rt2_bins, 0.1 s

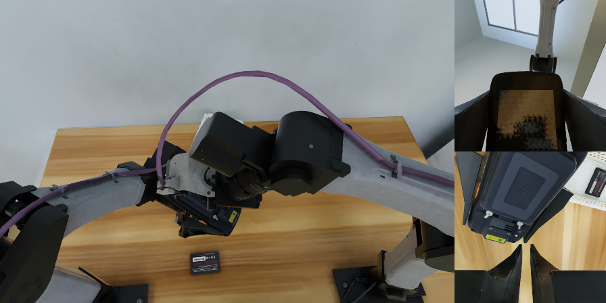R 155 29 253, 21 37 -90, 98 -7 20, 8. L 133 42 197, -49 -86 -12, 87 -49 -2, 75. Camera -47 72 742, 52 -7 -85, -8 -100 4

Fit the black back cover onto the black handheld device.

0 128 128 128 128 128 128 232 128 128 128 128 128 128 156
